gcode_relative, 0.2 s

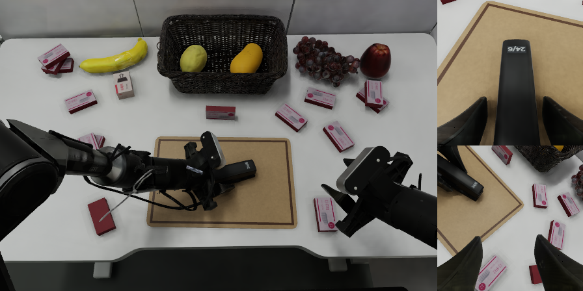R 210 -196 177, 62 38 -69, 70 -66 27, 51. L 274 -8 22, 24 -68 -69, -95 -33 -1, 51. Camera 2 -2 699, 45 1 -89, 1 -100 -1

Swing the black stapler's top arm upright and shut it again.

T1 G91 G1 X10.4 Y35.7 Z-13.9 A-2.8 B6.9 C11.3 S50.0
T2 G91 G1 X-4.4 Y9.4 Z23.7 A-1.8 B-1.8 C-0.5 S51.2
